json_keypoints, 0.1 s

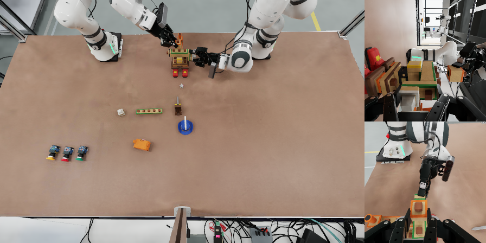R 130 -24 233, 3 70 -71, 100 -3 0, 32. L 133 54 142, -25 -97 0, 1 -1 100, 63. Camera 826 28 928, -33 -2 -94, 0 100 -2
{"right": {"points": [127.3, -107.9, 318.5, 104.6, -22.8, 233.1, 156.2, -24.4, 233.3]}, "left": {"points": [162.5, 169.9, 142.1, 133.4, 53.3, 183.2, 132.6, 53.9, 99.9]}}

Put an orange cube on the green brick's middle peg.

{"right": {"points": [126.7, -105.7, 309.7, 118.4, -20.2, 225.2, 138.6, -20.8, 225.1]}, "left": {"points": [162.8, 169.8, 142.2, 133.4, 53.4, 163.2, 133.0, 53.7, 120.1]}}
